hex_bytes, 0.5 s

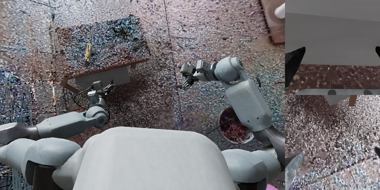R 180 933 264, -53 84 13, 23 0 97, 101. L -228 1061 273, -4 67 74, 97 -16 20, 101. Camera 1202, 0 98 18, 100 0 0

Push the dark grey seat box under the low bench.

8008008008008008000008AC8038888098557F1002
